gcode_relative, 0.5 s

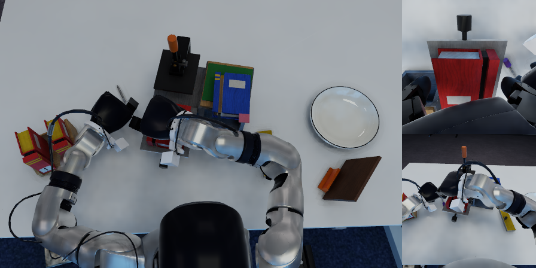R 280 76 142, 18 -3 -98, 19 98 1, 91, tips -19 28 129, -22 133 127, -49 43 59. L 371 208 43, 47 14 -87, 58 -80 18, 29, tips 7 63 126, 9 100 133, 46 40 57. Camera 1 0 849, 36 -1 -93, -2 -100 0

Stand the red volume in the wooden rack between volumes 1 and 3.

T1 G91 G1 X4.9 Y-0.1 Z-15.2 A-0.5 B-0.8 C0.1 S97.0
T2 G91 G1 X0.0 Y0.0 Z0.0 A0.0 B0.0 C0.0 S34.4
